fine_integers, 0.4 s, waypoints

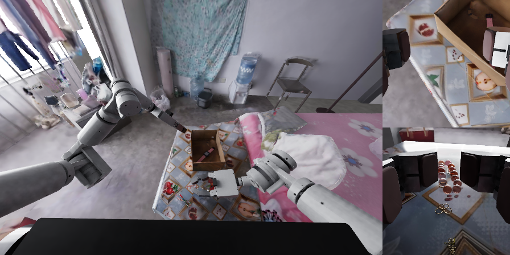R 371 -2 46, 1 96 -29, 100 -1 -1, 26. L 659 92 316, 43 -36 -83, -69 -72 -4, 102. Base. Camera 60 1 894, 71 1 -70, 1 -100 0
37141,-230,4585,-14310,-14101,-10560,2596,65912,9185,31614,26336,-10809,8236,10167,0,0,0

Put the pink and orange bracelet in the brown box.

41730,-7714,15719,-14254,-13047,-11726,2583,65922,9193,31630,26339,-10794,8242,10131,0,-1,0
